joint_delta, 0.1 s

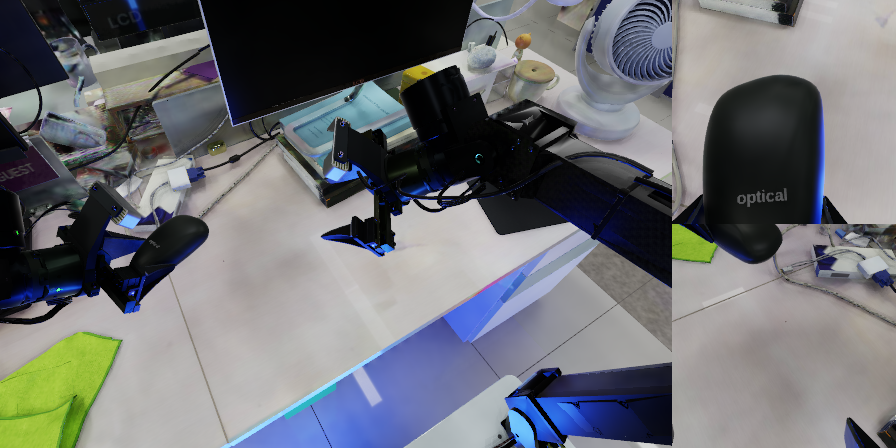R joints 5 76 71 -42 -38 -42, 341 -176 219, 48 65 -59, 84 -53 9, 88. L joints -16 108 93 -37 39 41, 426 60 162, 24 -74 -63, -95 -32 2, 59. Camera 67 -24 600, 52 -30 -80, -50 -87 0

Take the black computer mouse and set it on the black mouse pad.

R537607654372488434500 L487535553444580586460
